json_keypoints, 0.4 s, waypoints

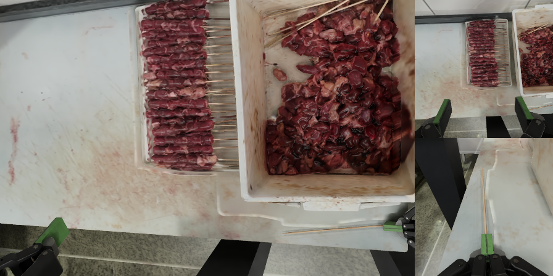R 199 -160 16, -13 88 -45, 99 14 -1, 2. L 344 322 533, 45 -1 -89, 0 -100 1, 91. Camera 462 9 859, -7 28 -96, -3 -96 -28
{"right": {"points": [214.6, -265.6, 70.3, 188.0, -161.2, 16.1, 210.3, -158.0, 16.0]}, "left": {"points": [290.5, 322.6, 640.7, 344.5, 266.5, 533.9, 344.3, 377.3, 533.1]}}

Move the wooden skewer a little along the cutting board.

{"right": {"points": [210.0, -266.5, 70.1, 169.9, -164.7, 14.7, 219.8, -157.7, 14.5]}}
